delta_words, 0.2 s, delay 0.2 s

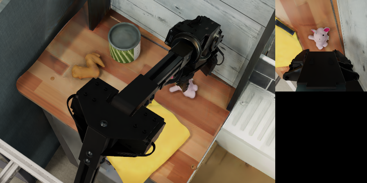R 106 766 380, 0 100 -1, 80 1 60, 48. Camera 839, 0 91 41, 100 0 0

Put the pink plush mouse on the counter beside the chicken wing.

R left 3 down 44 away 5 tipaway 0
